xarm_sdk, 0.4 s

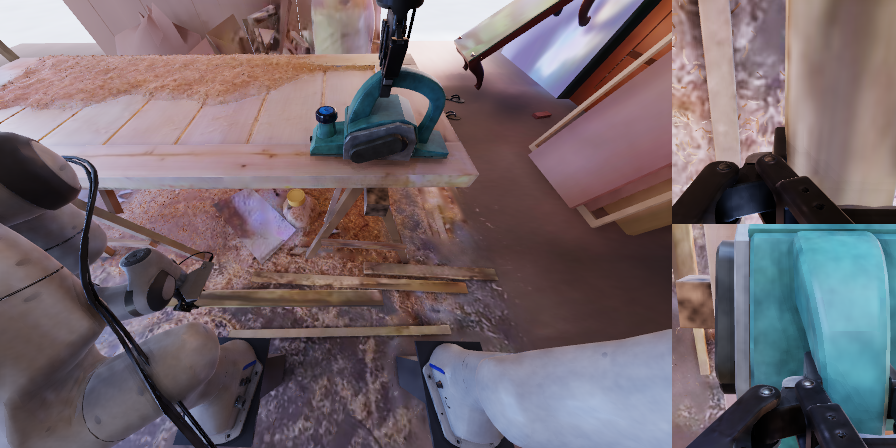R 528 -80 971, 0 0 -100, 100 -1 0, 33. L 212 585 335, -14 4 -99, -99 -1 14, 61. Camera 67 14 1158, 53 2 -85, 2 -100 -1
right.set_servo_cartesian([528.4, -79.7, 971.2, -179.9, 0.0, 89.2])
right.set_gripper_position(324)
left.set_servo_cartesian([211.5, 585.2, 335.3, 171.8, 2.5, -89.6])
left.set_gripper_position(592)

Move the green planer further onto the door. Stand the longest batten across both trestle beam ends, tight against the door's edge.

right.set_servo_cartesian([525.8, -86.2, 994.4, -182.5, -0.7, 86.4])
right.set_gripper_position(0)
left.set_servo_cartesian([223.1, 587.9, 485.3, 177.0, 2.5, -89.3])
left.set_gripper_position(204)
